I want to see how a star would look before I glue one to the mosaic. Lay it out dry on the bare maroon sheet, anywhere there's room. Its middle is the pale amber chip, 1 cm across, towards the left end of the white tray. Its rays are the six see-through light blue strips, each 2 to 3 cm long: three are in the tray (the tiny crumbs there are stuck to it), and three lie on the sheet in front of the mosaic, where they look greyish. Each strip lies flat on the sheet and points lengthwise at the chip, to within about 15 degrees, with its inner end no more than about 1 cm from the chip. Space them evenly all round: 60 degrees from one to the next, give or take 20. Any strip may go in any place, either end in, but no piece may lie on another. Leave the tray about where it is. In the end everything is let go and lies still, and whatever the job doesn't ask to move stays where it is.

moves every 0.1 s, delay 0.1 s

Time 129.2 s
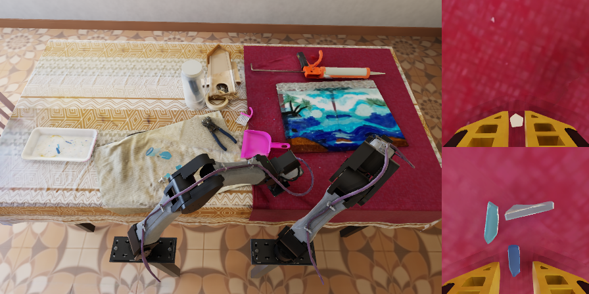C560 R622738351497600497568500426021 L559739348537591519545500411008

R504503504 L502501501
R503503503
R503502503
R502502502
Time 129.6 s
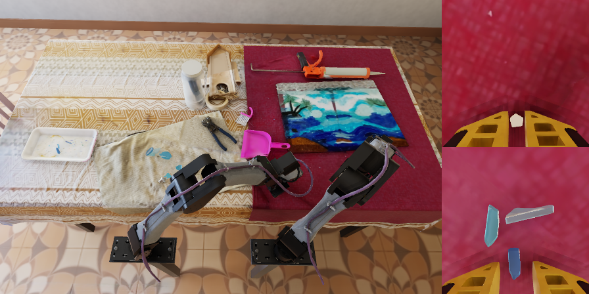C560 R622738351497600497568500427021 L559739348538591519545500411008

R502502502
R501502502
R501502502
R501502501
R501502501
R501502501
R501502501
R501502501
R501502501
R501502501500500500479 L499501500500500500514
R501502501500500500479 L499501500500500500509
R502502501500501500494 L499501500500500500506
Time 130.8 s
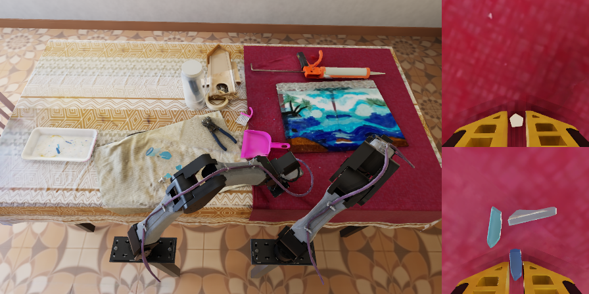C560 R623738352497600498568501427006 L560739348538590519545500411018

R502502501500501499494
R502502501500500499494
R501502501
hold
R501493501502501498494 L500491500501500499500
R502485501503500496494 L502480501502500497500
R503475502506500494494 L503466501503499494500
R504465503508500492494 L504453502504499491500
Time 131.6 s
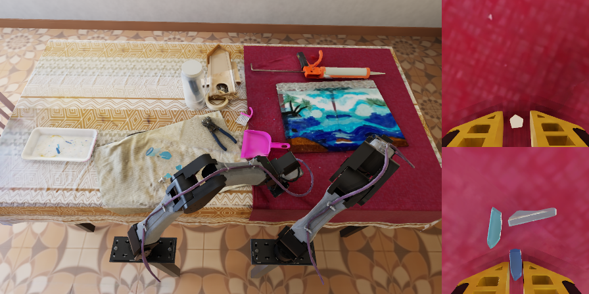C560 R622738352498600499568501427006 L560739349538590519545500411017

R504465504508500492494 L504441502505500489500
R505467505507500493494 L505430503507500487500
R505465505507500492494 L493419515507498486500
R503461503508500492494 L478417527507496487500
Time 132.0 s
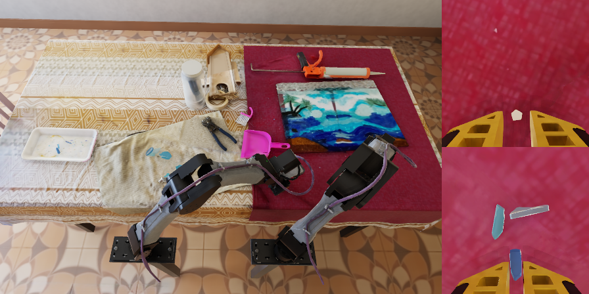C560 R623734353501600502568501427006 L560729349544587522545500411017

R486449503510496490494 L456423541505491490500
R469439504511492489494 L440430551504487493500
R445445504509482491494 L430449549501484497505
R431455504507475494494 L428465543499484499505
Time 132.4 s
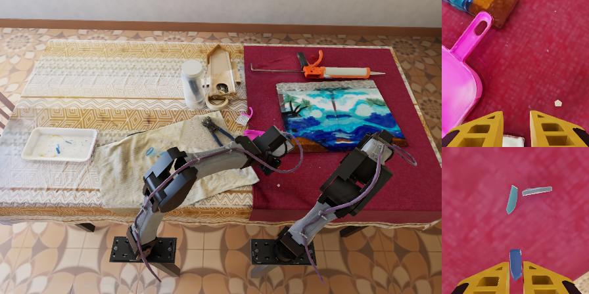C560 R615723354509599510574500432006 L545713367545583533559501419018

R421479497500468499494 L427480537497482501505
R417496491495465503494 L426487536497480501500
R420506488492466504494 L425488534497478501500
R424508487492469504494 L424486534497475500500
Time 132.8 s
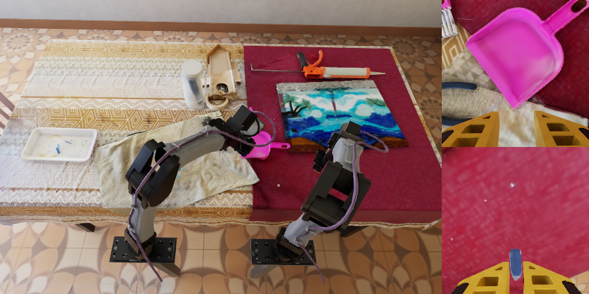C560 R589723354504600508593499463006 L521715381532587537575501434023

R437505488495476502494 L422482533498472499500
R446503490497482501494 L420480532499470499500
R461502493500491501494 L417478528500469499506
R471503497503497500494 L417476526500468499506
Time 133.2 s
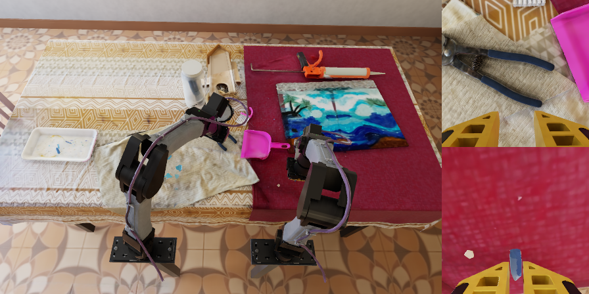C560 R568730350500600498599500489006 L493717395518590540593499463027

R485501500505502500494 L415475521500467499500
R492499503506503500494 L415475519500466499500
R497494506506503500494 L414473517501465499500
R498492506506503500494 L415472517502465499500
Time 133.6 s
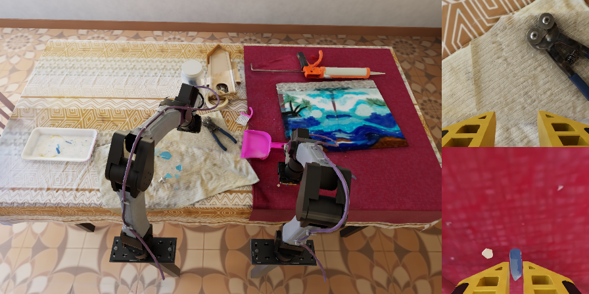C560 R566733350500600499599500489006 L469718401505592539600498492028

R498491504505502500494 L415472516502465499500
R498491503504502500494 L414476513501465499500
R497491502503502500494 L413484508500465500500
R497491501503502500494 L413492503497465499500
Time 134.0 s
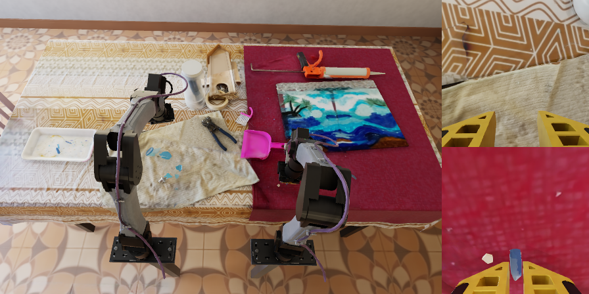C560 R566733350500600500599500488006 L441713407492591540596496528028

R498491501503501500494 L413496497496466499500
R499492501503501500494 L414494495497467499500
R500495499 L414493491498468499500
R500498498 L415492489498469499500
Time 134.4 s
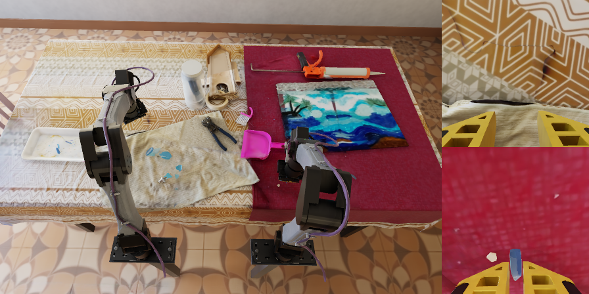C560 R565730352500600504599500487006 L412715408481593532581496559028

R500500497 L416494485498470498500
R500501497 L416496482497471498500
R500501497 L418499477497473498500
R500500497 L420501474497475498500
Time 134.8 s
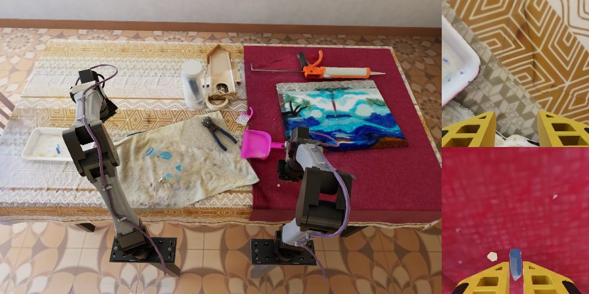C560 R565730351500600504599500487006 L383717405475594524559495581028

R500500498 L426505471497478498500
R500500498 L430507470498480499500
L444513474498484499500
L455518478498487499500
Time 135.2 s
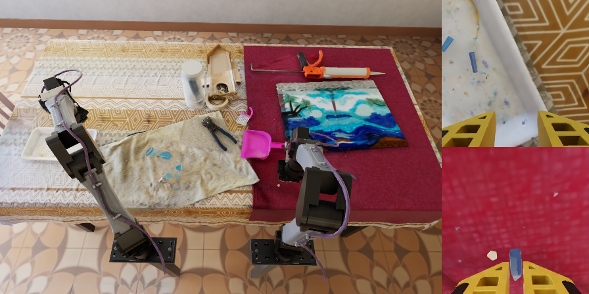C560 R565730351500600503599500487006 L359722397473595517540495592028

L471520486499492499500
L480520492499495500500
L488511499
L491505503502499502500
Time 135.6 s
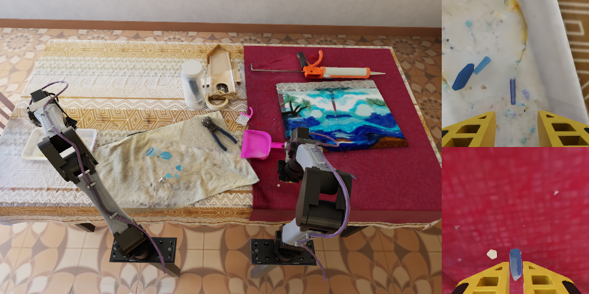C560 R565730351500600503599500487006 L351732392474596512533498594028

L494499503502499503500
L496495503502499502500
L497495501
L498496500
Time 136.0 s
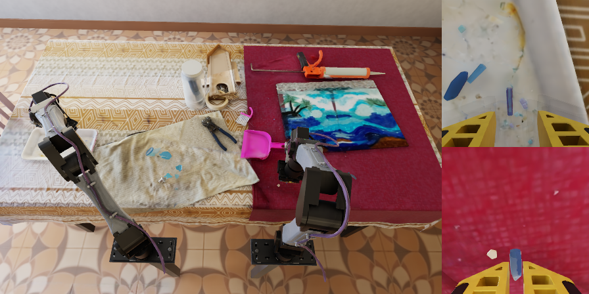C560 R565730351500600503599500487006 L350733393473595513533497594028

L498496499
L498495500
L498496500
L498496500
L498496500
L498496500
L498496500
L498496500
L498496500
R496501502 L497498499501500501490
R493502504499499500494 L496500498500500501489
R489504506 L495503497500500501494
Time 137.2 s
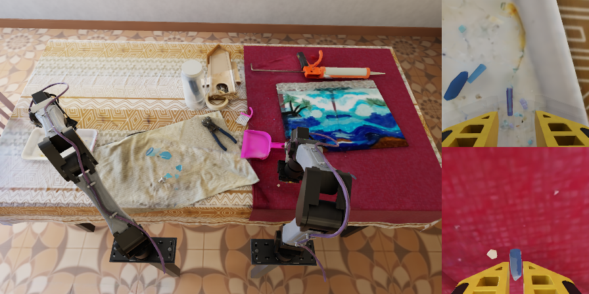C560 R565730351500600503599500487006 L350733393473595513533496594019

R487505508499499500494 L494507497
R488507510498499500494 L495510497
R489509511 L497514497
R492509512 L499517497498501499500
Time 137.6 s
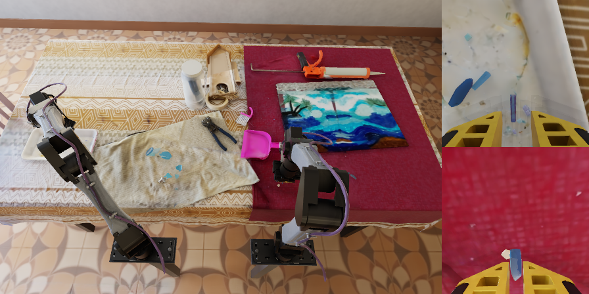C560 R560732351500600500600500491006 L348732393471595515532495595018

R494507513500501500494 L501521496497502498500
R497507513 L502522496496502498500
R498508514500501500494 L503522496496502498500
R499510514 L503518496497502498500
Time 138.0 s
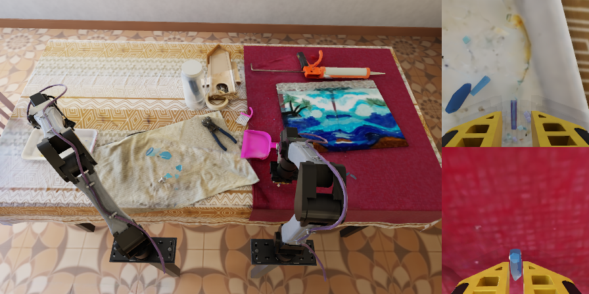C560 R559734350500600497600500491006 L348735393472595514532496595018

R499511514500501500494 L502514497498502499500
R499511514 L502513496498502499500
R499510514 L503513496497502498500
R499507515 L503512495497502498500
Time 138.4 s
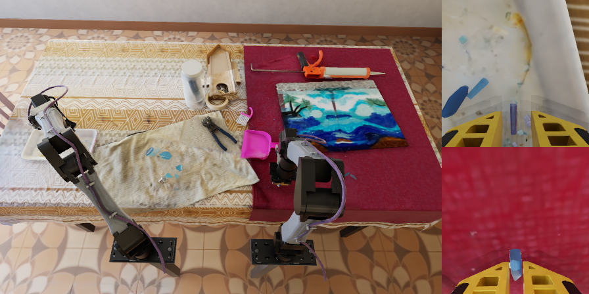C560 R559736350499600494600500491006 L347736394472595514532495595018

R499505514 L503511495497502498500
R499504513 L503511496497501498500
R499504512 L503510496498501498500
R499504512 L503508497
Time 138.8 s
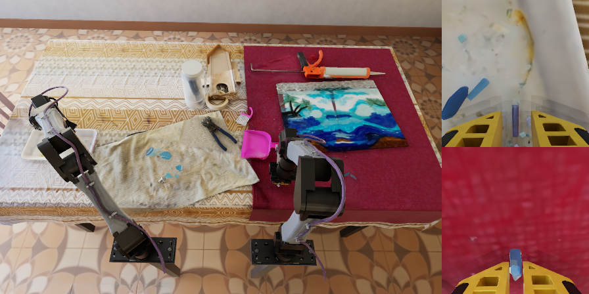C560 R559737351499600495600500491006 L348738393473595513532496595018

R499503511 L502503498
R499501509 L501501499
R499501505 L501501499
R500501502
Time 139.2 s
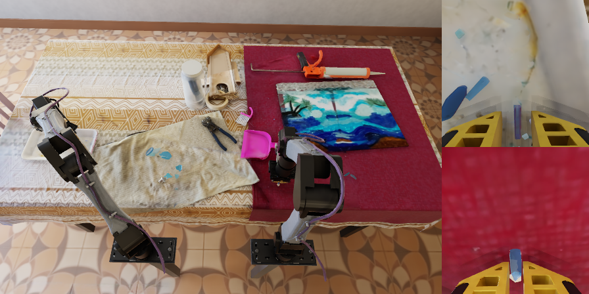C560 R559737353500600496599500490006 L348738393473595513533497594018

L501501499
hold
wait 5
R500501500499500500514 L501501499500500500482
R500501500499500500509 L501501499500500500482
